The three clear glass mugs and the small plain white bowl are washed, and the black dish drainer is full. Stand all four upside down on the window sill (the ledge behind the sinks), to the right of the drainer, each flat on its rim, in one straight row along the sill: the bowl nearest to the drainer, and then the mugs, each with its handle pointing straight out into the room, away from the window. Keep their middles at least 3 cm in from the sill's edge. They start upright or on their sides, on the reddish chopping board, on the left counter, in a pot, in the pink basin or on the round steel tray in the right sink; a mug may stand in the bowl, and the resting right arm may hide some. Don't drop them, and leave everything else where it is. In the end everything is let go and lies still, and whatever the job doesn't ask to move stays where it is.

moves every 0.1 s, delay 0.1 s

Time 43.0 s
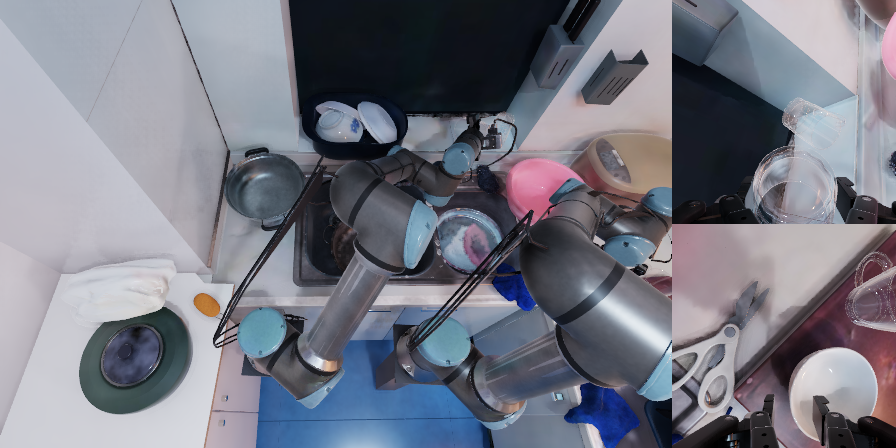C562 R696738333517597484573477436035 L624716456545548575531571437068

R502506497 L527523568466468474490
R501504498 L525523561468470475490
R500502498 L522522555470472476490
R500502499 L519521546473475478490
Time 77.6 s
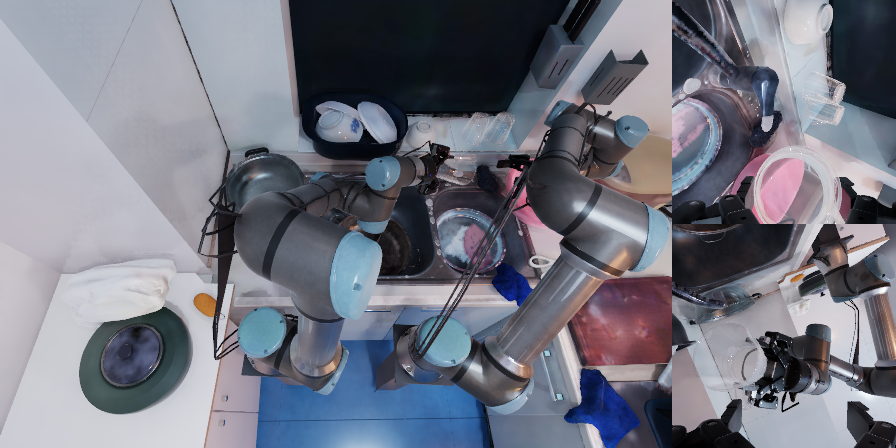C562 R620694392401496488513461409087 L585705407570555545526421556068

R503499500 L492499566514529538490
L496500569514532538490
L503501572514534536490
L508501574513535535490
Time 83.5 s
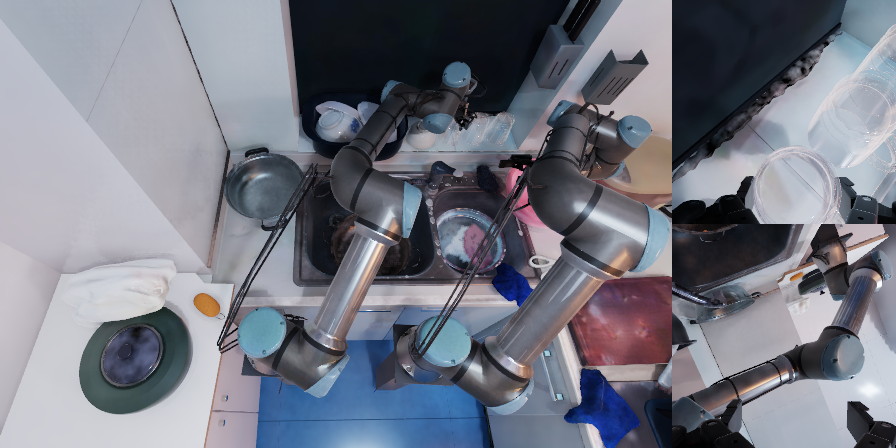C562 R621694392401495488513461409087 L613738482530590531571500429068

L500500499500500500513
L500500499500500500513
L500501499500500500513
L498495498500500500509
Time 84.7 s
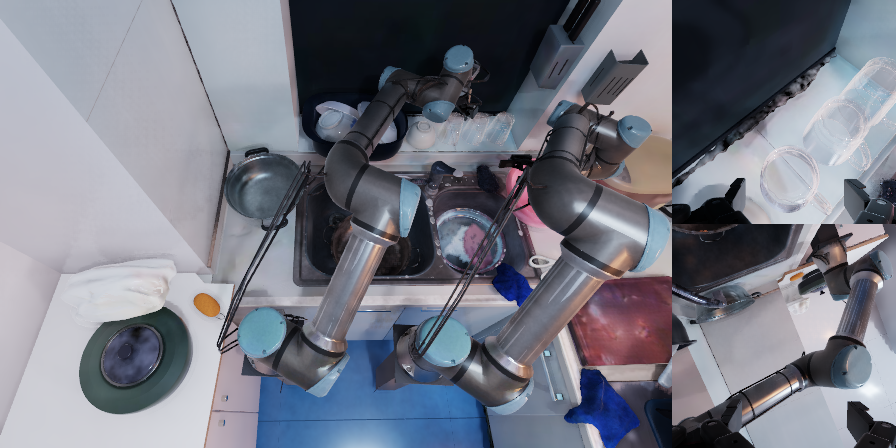C562 R621694392401495488513461409087 L609718478532589531575496433081

L488455487502507504500
L492470492502506504500
L495481496501504503500
L497489498501502502500
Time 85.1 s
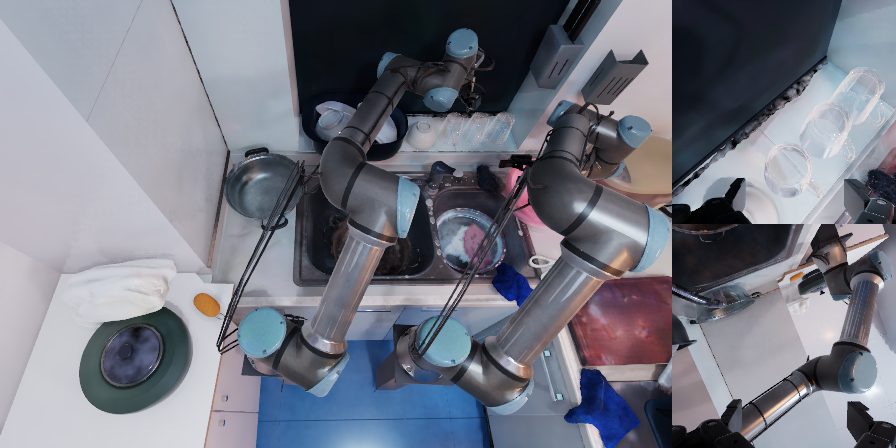C562 R621694392401495488513461409087 L607708475531590531571499430081

L498494499
L499496499
L499497499
L499497499
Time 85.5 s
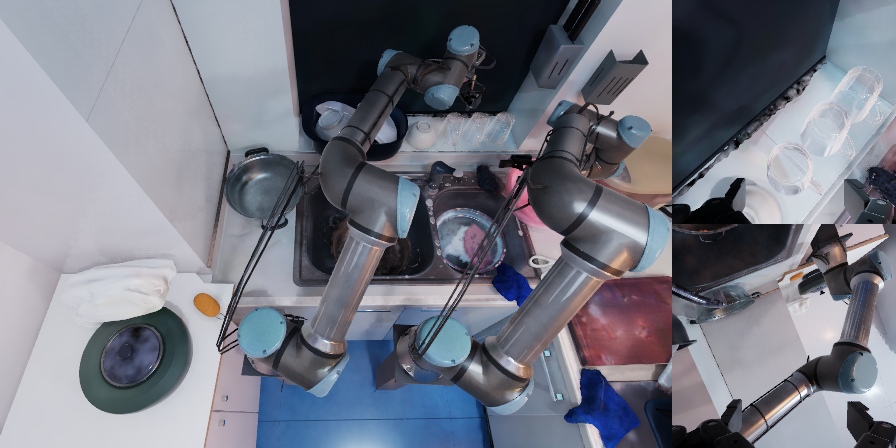C562 R621694392401495488513461409087 L606707475530590531571500430081

L499498499
L499498499
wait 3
L500502499
L500506500
L500515501
L501524501
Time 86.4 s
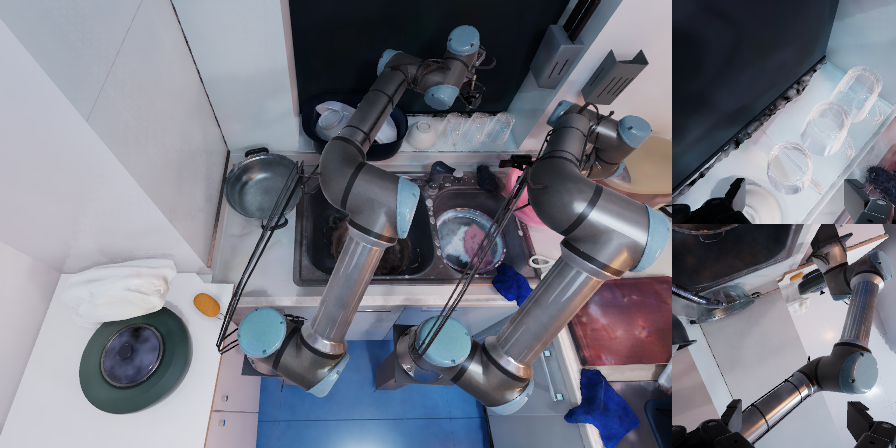C562 R621694392401495488513461409087 L606707475530590531571501430081

L503535504
L505543506
L508550509
L511554512
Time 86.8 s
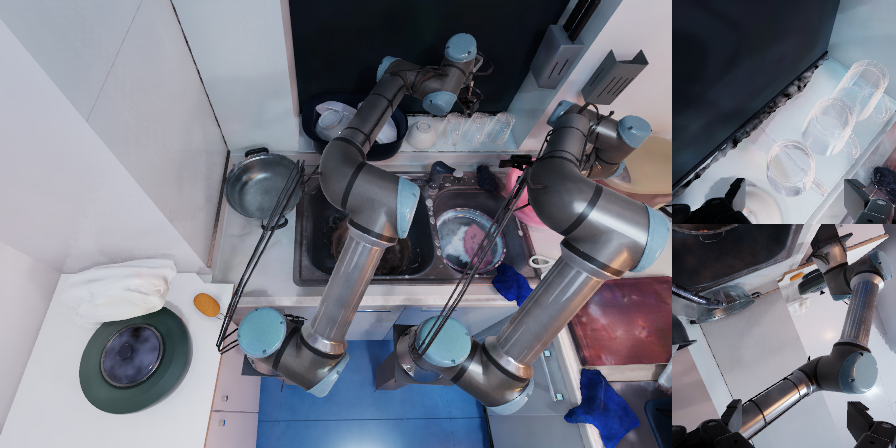C562 R621694392401495488513461409087 L607714476530590532571501430081

L513552513
L514550514
L514544514
L513541514
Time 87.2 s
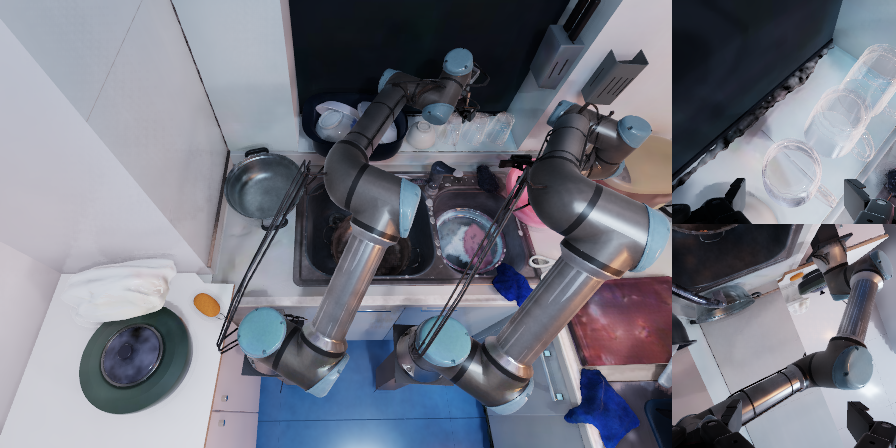C562 R621694392401495488513461409087 L610727479530590531571501429081

L511536512
L509531511
L507525508
L506519506
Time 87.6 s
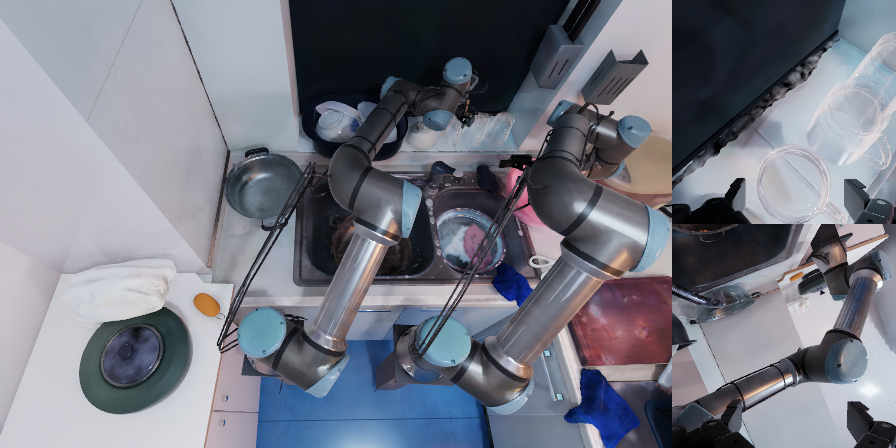C562 R621694392401495488513461409087 L613735482530590531571501429081

L504513504
L503509502
L502506501
L501504501
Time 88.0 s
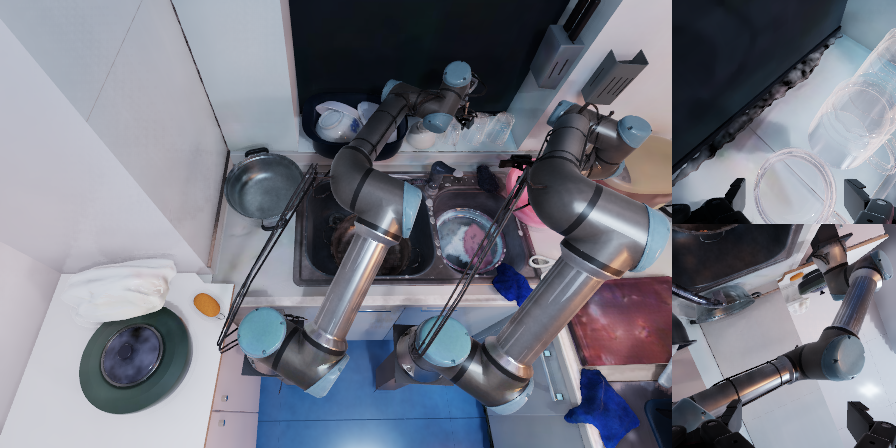C562 R621694392401495488513461409087 L613737482530590531571501429081

L501503501
L500503501
L500503500
L500503500
L500503500
L500503500
L500503500
L500503500
L500503500
L500503500
L500503500
hold
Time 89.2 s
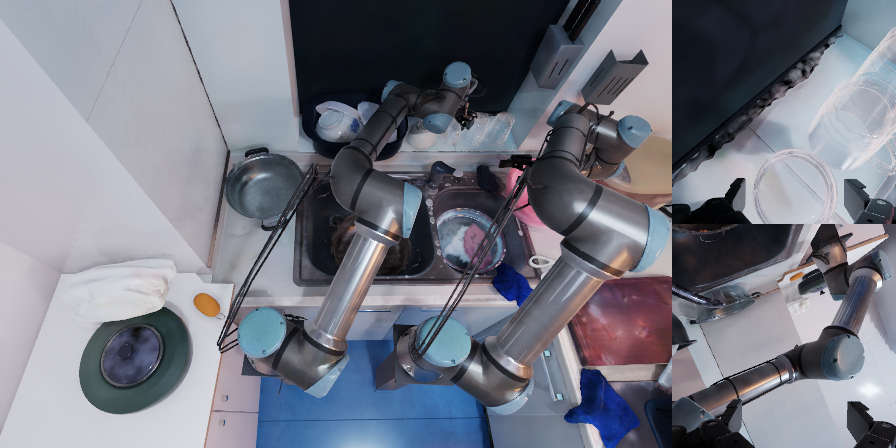C562 R621694392401495488513461409087 L614738483530590531571501430081

hold
hold
hold
hold
L500499500499499500460
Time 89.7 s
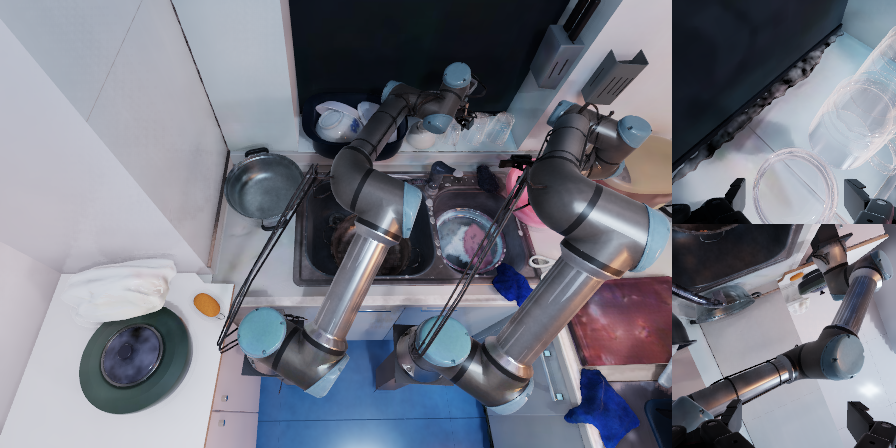C562 R621694392401495488513461409087 L614738483530590531571501430081

L500499500499499500460
L500499500499499500460
hold
L500499500500500500460
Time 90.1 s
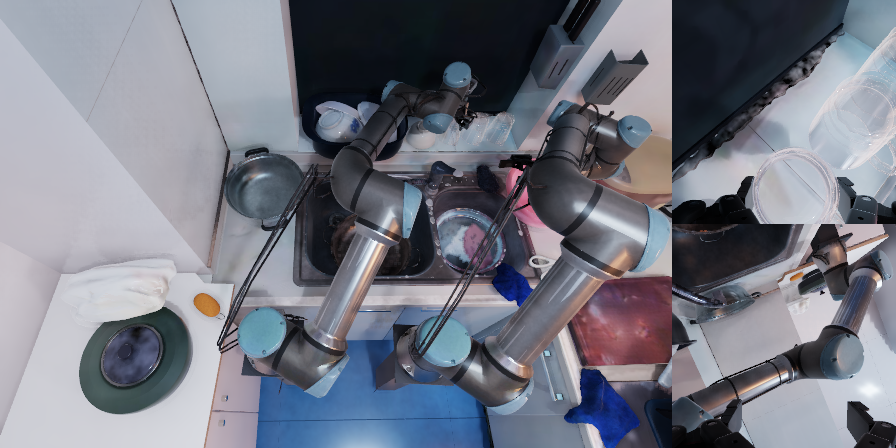C562 R621694392401495488513461409087 L614738483530590531571500430068

L500499500500500500460
L500499500500502499460
L500499500500503499490
L501499500500507499490
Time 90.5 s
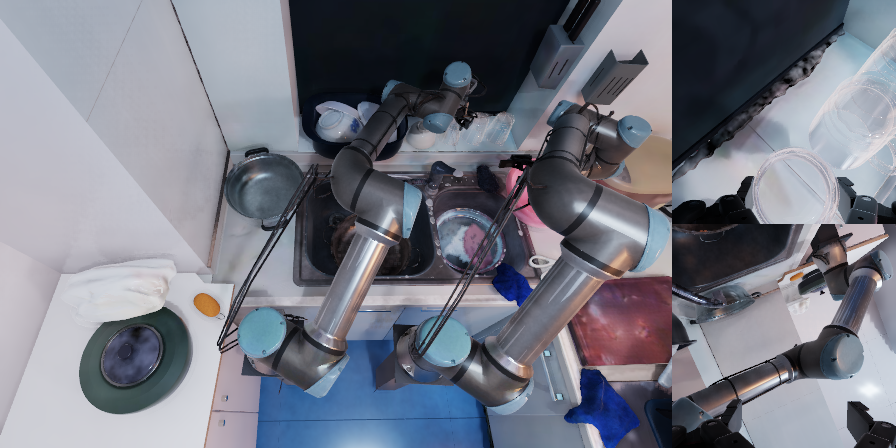C562 R621694392401495488513461409087 L614738482530590530571500430068

L500498500501510500490
L500499500501512500490
L500499500501514500490
L500499500501513500490
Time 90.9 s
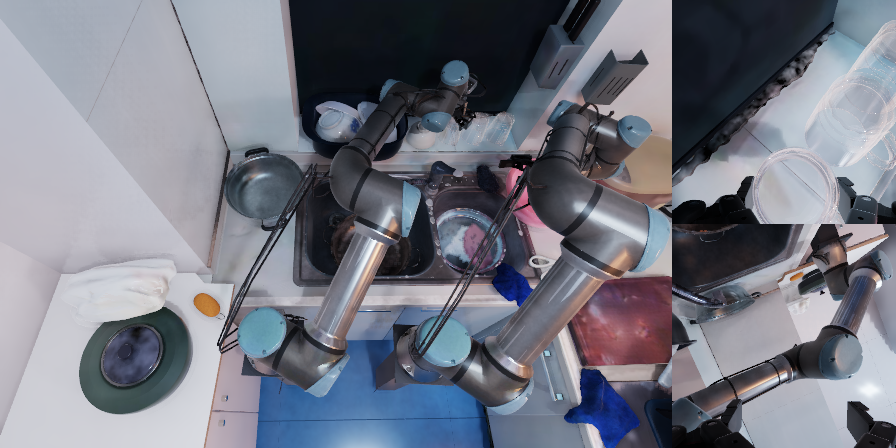C562 R621694392401495488513461409087 L614738482532590528566500425068

L500499500500511500490
L500499500500507500490
L500499500500505500490
hold
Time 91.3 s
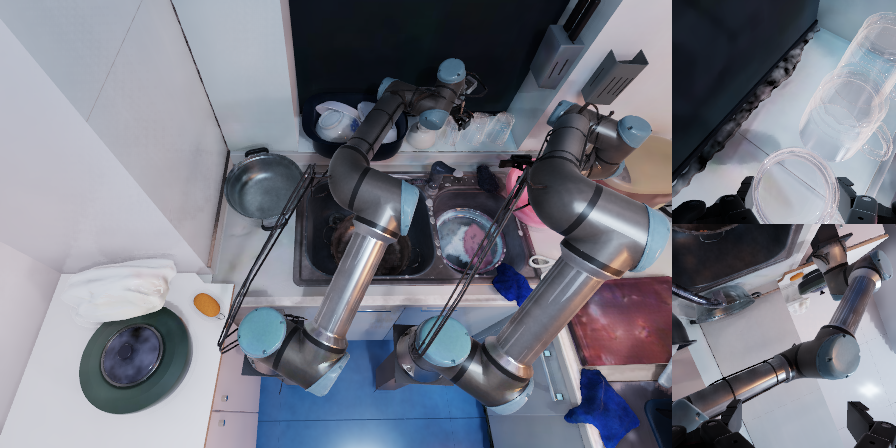C562 R621694392401495488513461409087 L614738482535590525559500419068

hold
hold
hold
hold
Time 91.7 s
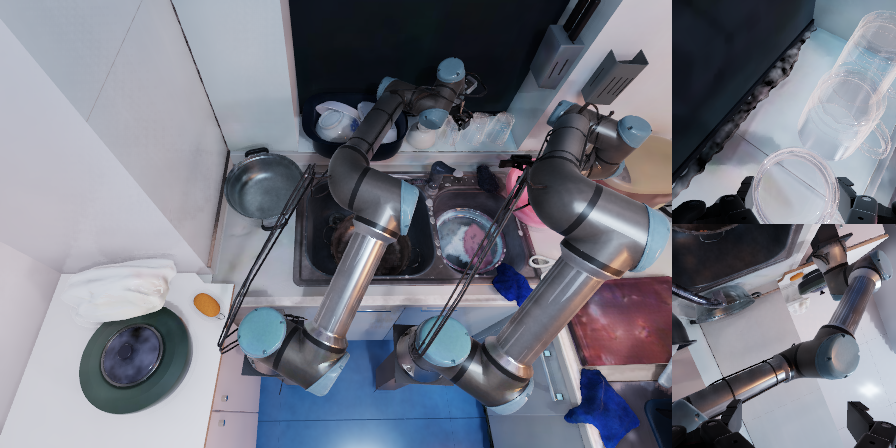C562 R621694392401495488513461409087 L614738482535590525558500419068

L500499500500500500514
L500499500500500500513
L500499500500499500513
L500499500500499500513
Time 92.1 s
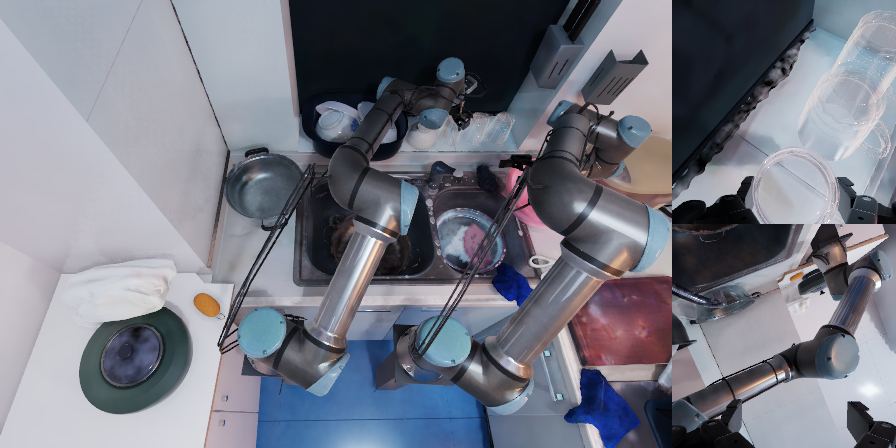C562 R621694392401495488513461409087 L614738482535590525558500418070

L499494499500499500509
L497488498
L494472495
L490457493
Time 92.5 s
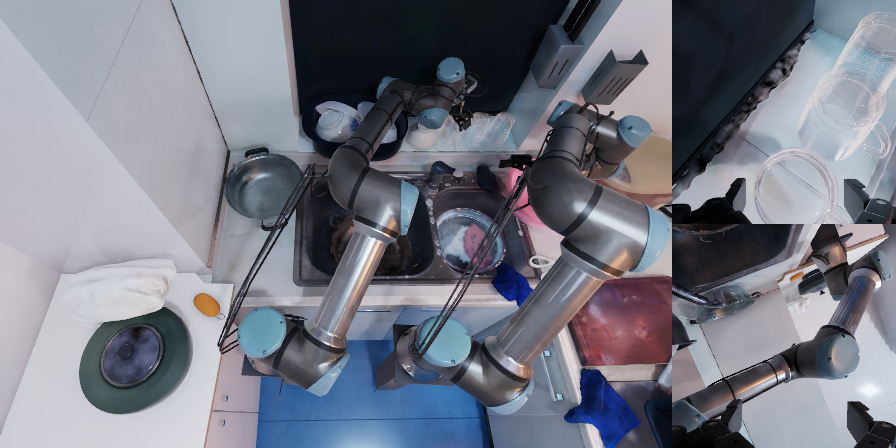C562 R621694392401495488513461409087 L614737482535590525558500418081

L486441490503498499500
L482428487506496499500
L481427486504497499500
L481428485502499500500
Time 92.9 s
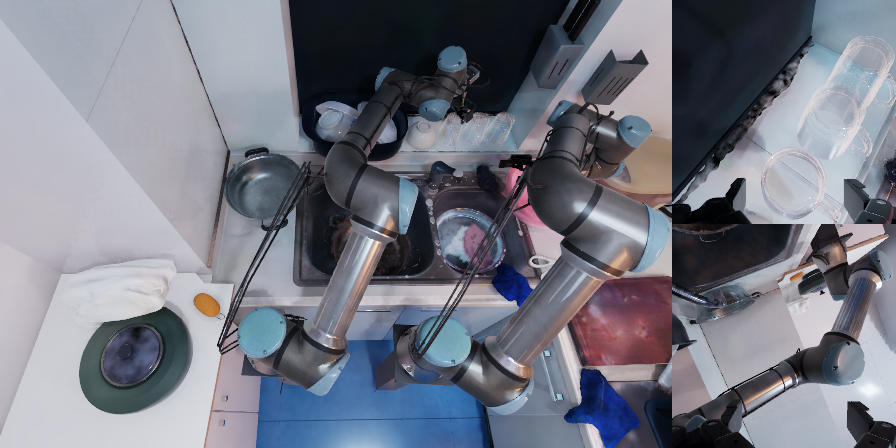C562 R621694392401495488513461409087 L611725480536590527559501419081

L484444487499501500500
L488458489496502500500
L492472493497502500500
L496482496
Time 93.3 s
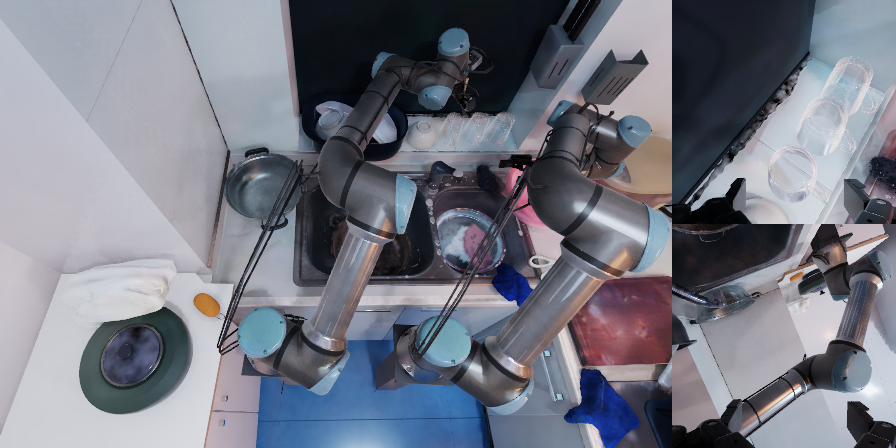C562 R621694392401495488513461409087 L607711478536590527559501419081

L498490497
L499493498
L499496499
L499496499
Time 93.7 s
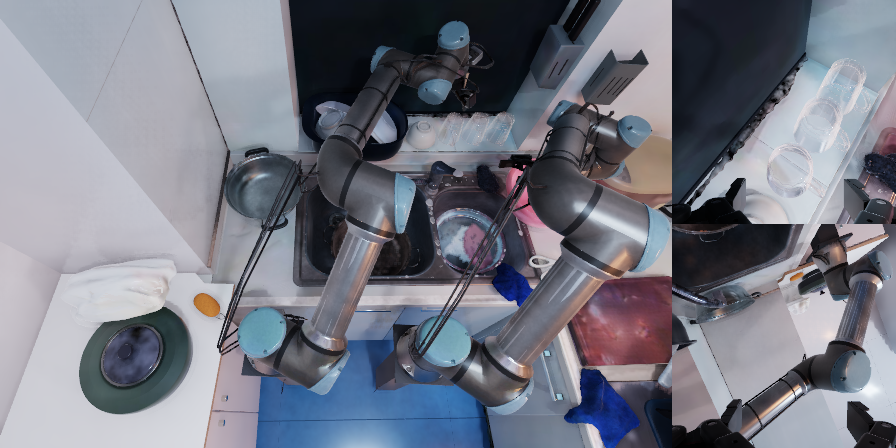C562 R621694392401495488513461409087 L606708477536590525558500419081

L500497500
L500497500
L500497500
L500498500
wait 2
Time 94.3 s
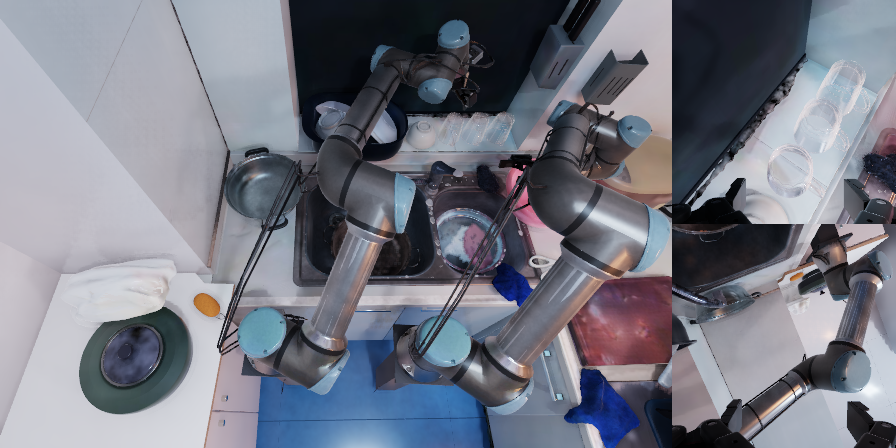C562 R621694392401495488513461409087 L606708477536590525558500419081

hold
hold
hold
hold
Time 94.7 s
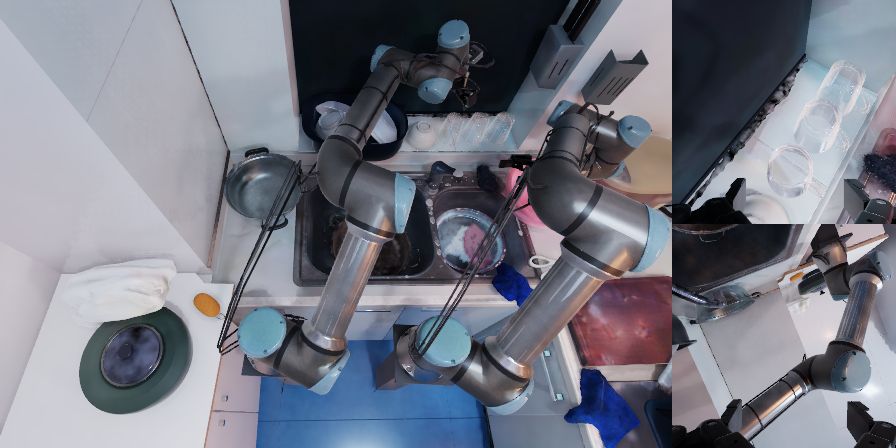C562 R621694392401495488513461409087 L606707477536590525558500419081

hold
hold
hold
hold
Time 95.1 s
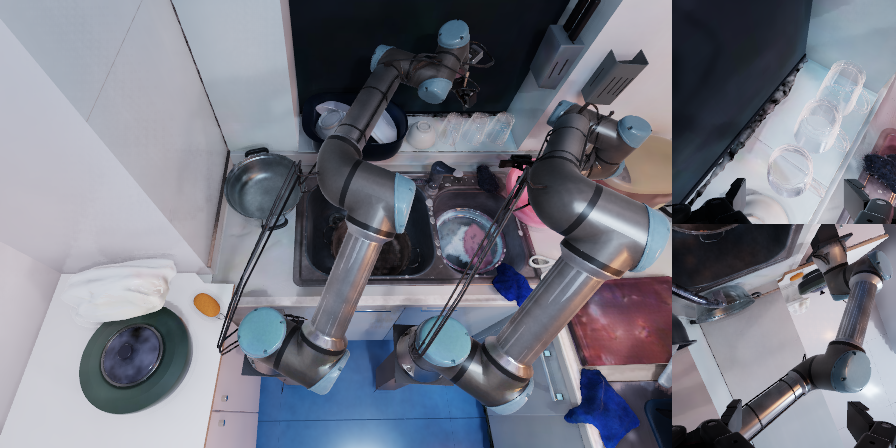C562 R621694392401495488513461409087 L606707477536590525558500419081

hold
hold
hold
hold
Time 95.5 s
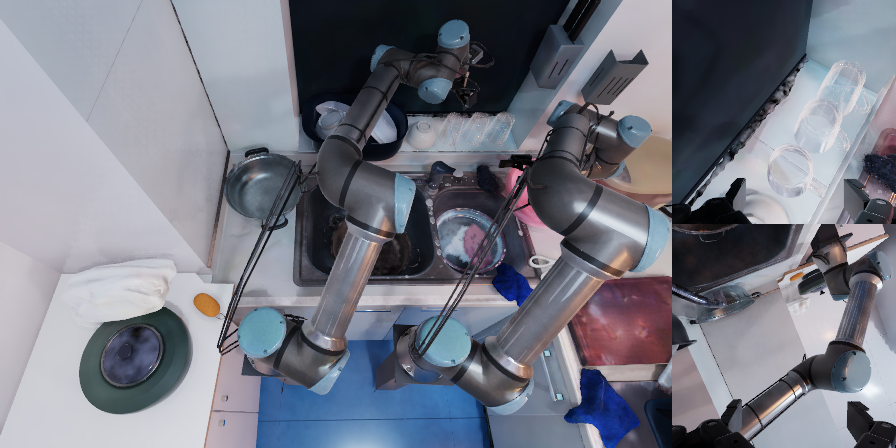C562 R621694392401495488513461409087 L606707477536590525558500419081

done
